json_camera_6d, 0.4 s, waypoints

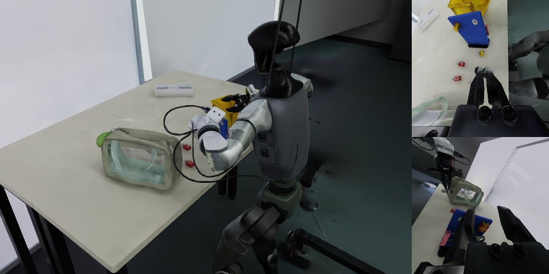R 74 -120 1368, -82 12 -55, -40 -82 41, 38. L 12 5 1226, 15 23 96, 81 53 -26, 3. Camera 760, 0 -86 -52
{"right": {"position": [0.074, -0.120, 1.368], "rotation": [0.407, -0.554, -0.726, -0.396, -0.824, 0.406], "gripper": 0.038}, "left": {"position": [0.012, 0.005, 1.226], "rotation": [0.564, -0.818, 0.109, 0.811, 0.525, -0.258], "gripper": 0.003}}

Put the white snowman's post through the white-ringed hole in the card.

{"right": {"position": [0.074, -0.119, 1.368], "rotation": [0.408, -0.555, -0.725, -0.396, -0.823, 0.407], "gripper": 0.037}, "left": {"position": [0.012, -0.044, 1.219], "rotation": [0.840, -0.523, -0.146, 0.478, 0.840, -0.257], "gripper": 0.000}}
